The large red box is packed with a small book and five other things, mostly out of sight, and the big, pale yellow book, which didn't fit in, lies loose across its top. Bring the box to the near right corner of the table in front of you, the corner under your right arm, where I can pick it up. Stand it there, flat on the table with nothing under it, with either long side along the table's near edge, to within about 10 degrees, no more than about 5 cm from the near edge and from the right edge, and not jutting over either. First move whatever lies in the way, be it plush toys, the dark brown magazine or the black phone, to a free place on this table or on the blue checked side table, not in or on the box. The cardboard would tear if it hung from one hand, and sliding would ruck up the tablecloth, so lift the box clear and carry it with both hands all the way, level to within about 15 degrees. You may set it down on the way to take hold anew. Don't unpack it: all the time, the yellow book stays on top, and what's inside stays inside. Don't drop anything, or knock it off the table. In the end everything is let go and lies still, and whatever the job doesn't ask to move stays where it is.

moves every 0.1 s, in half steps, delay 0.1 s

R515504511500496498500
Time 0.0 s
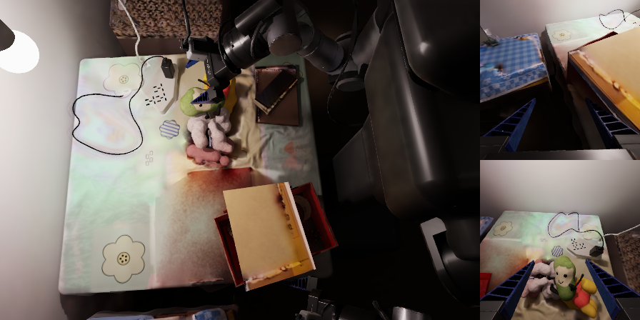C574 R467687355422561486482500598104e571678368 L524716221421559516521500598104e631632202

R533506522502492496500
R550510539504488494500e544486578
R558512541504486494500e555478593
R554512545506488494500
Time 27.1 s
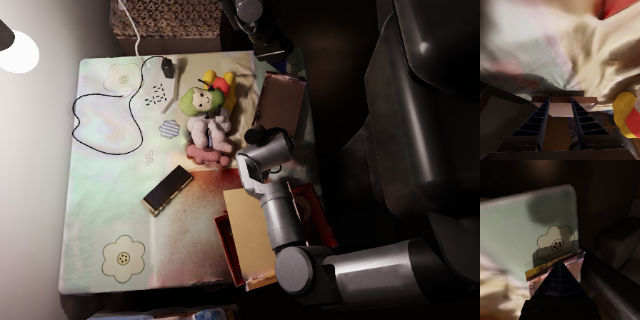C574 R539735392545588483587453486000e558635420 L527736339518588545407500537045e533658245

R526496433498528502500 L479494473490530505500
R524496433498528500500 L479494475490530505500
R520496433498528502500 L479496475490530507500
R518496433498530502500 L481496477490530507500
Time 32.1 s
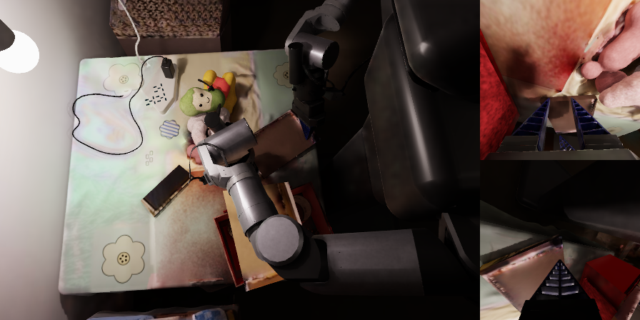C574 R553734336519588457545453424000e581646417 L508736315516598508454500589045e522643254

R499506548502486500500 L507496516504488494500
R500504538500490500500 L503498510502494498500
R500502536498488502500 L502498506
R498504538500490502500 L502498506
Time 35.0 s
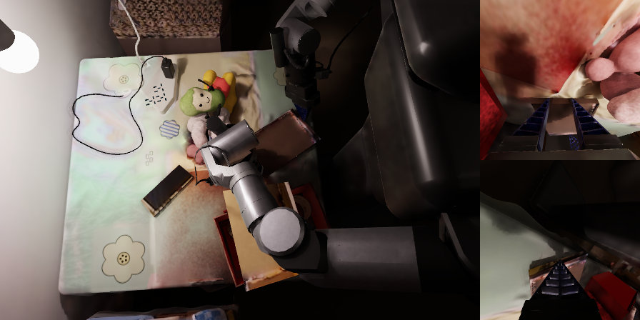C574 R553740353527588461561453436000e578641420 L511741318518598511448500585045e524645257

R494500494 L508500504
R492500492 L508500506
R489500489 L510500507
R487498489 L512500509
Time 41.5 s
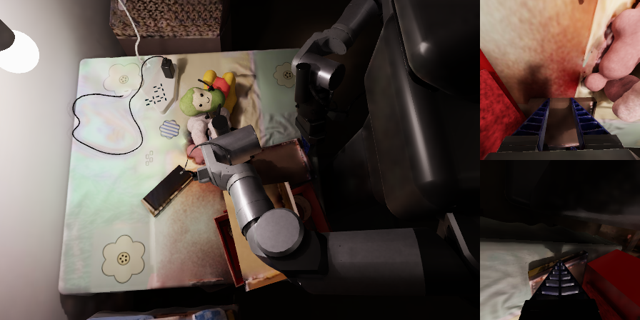C574 R554740325514588455532453418000e588658407 L502741307504600501482500598045e521639254

R510498503 L492500502
R506480500498490504500 L492480502498500502492
R502462500497480510500 L494462504498498504492
R496450494495472514514 L486432507500498506482
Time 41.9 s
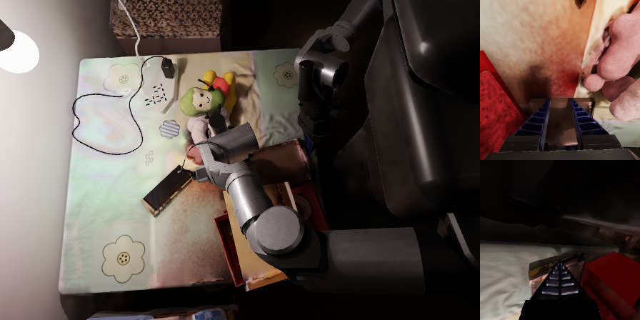C574 R555738325514588455537453420000e589656409 L501739308505600500482501598040e520638255

R495444486493468516506 L480412505500498508486
R493444480495466518505e476498507 L452412503499498516488
R495444476495466518500e474504501 L432426496497498522495
R491450475493472516505 L429446482497498522500
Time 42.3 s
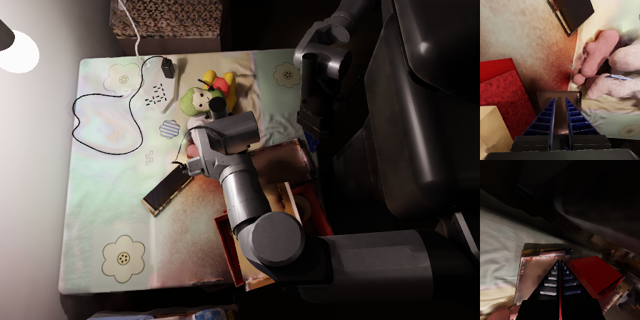C574 R555729324515589456556456430005e585654411 L496725308498600499480500598023e517629252

R491458479495476512505 L435462474497500518500e497486484
R495464484497478510500 L441474471497498516500e499494484
R495464482495476512505 L458482460500496502500
R497464480495476512505 L467488444502496492500
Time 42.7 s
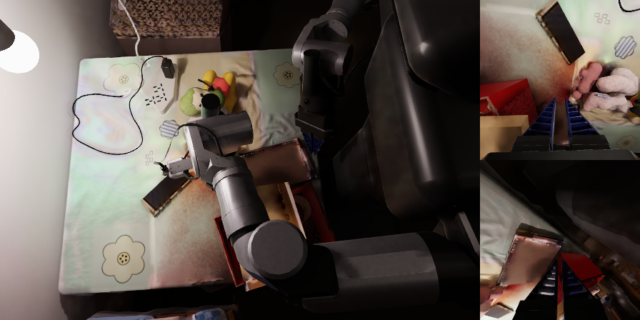C574 R553719319515588456574460445010e578655411 L481716302485599497479500598021e516625248

R495466482497478512500 L465492436503494490500
R497468478495478512505 L473496434503496490500
R497470476495476510505e473516483 L478498433503496490500
R497472476495476510500e471518478 L480498431503494490500
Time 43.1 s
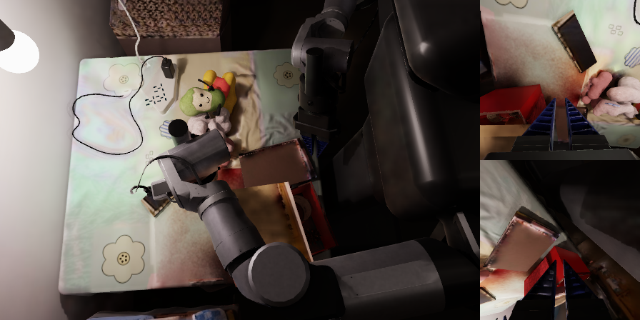C574 R553713316515589456585465459016e571656410 L475714289491600498477500597021e516624241

R493476474495478512505 L488502431503494490500
R498478472497478512500 L494506428503494488500
R500480472495478512500 L498508428503494488500
R498484470495478512505 L508512432505492484500
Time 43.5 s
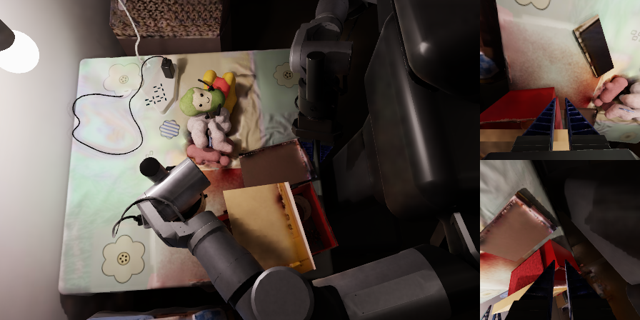C574 R552708311515589456592472475022e565659405 L473715275499600500474500597021e517624234

R500486468497478510505 L520518435505492480500e513526477
R500488468497478510500 L524520435505492480500e511528483
R500492466495476512505 L529524441507490480500
R502496462495474512500 L533524440507490480500
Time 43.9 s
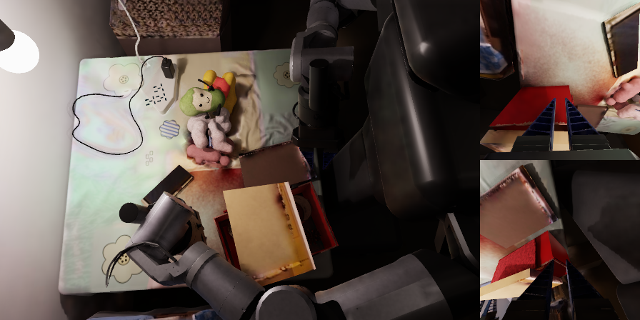C574 R552706304515589457597479491027e557662400 L478718262513599504470500595021e519628229

R502498466497478510500 L531522450505492482500
R500500458497476512505 L522516459505494486500
R501502450495470514505 L520514471505496488500
R502502466497480510500 L515510483502496492500
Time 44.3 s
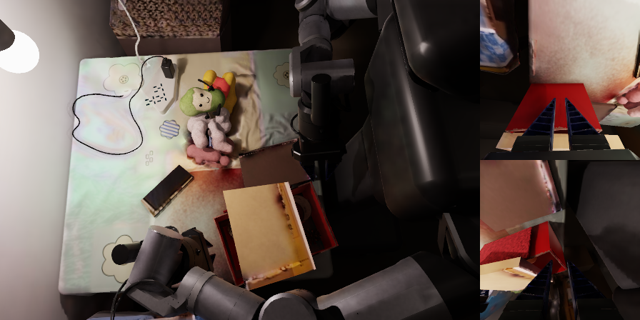C574 R552705296516589457599487509033e551664392 L483722252524597509466500594021e521631228

R501504474500484508505 L506504496
R502504470498482508500
R500502468498484508500
R501502476498488506500
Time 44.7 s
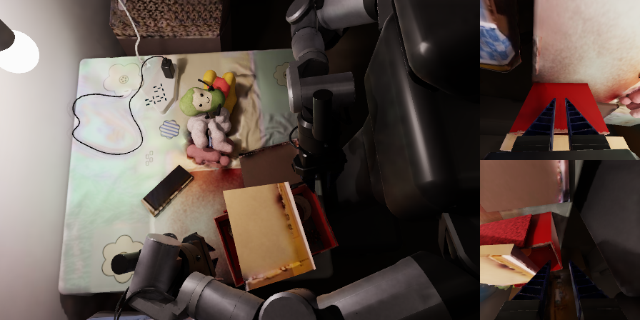C574 R552706289516589457597493523038e545666385 L484723251526596509464500593021e521632228

R501500480498488506500
R501502484500490504500
R501500486500492504500
R501502490500494504500
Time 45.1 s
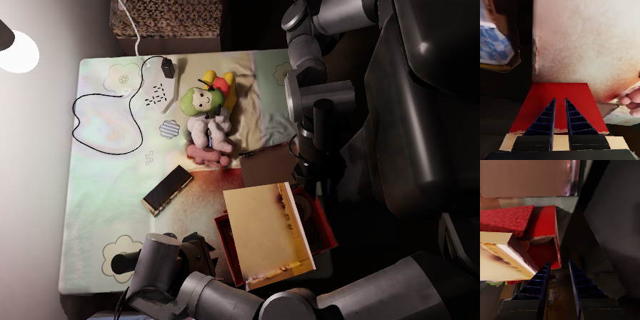C574 R552706286516589458595497530038e543666381 L484723251526596510464500593021e521632228

R501502490498494504500
R501500488498494502500
R501500488500494502500
R500500492
